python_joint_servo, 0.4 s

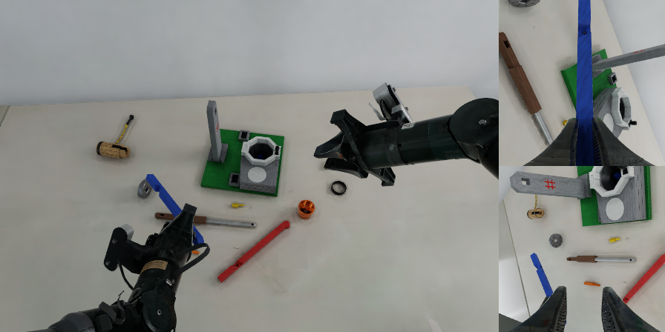R joints 10 82 -62 46 53 11, 319 -123 260, 36 64 -68, -25 -63 -73, 28. L joints -56 82 -23 -84 -44 -24, 260 137 153, 85 -8 -52, 44 -45 78, 12. Camera -2 27 714, 56 -3 -83, -5 -100 0
right.servo_j([0.176, 1.426, -1.075, 0.806, 0.919, 0.198])
right.gripper.move(0.028)
left.servo_j([-0.985, 1.424, -0.400, -1.474, -0.772, -0.420])
left.gripper.move(0.012)

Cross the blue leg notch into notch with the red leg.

right.servo_j([0.281, 1.494, -1.129, 1.005, 0.980, 0.220])
left.servo_j([-1.043, 1.440, -0.477, -1.399, -0.834, -0.675])
left.gripper.move(0.000)
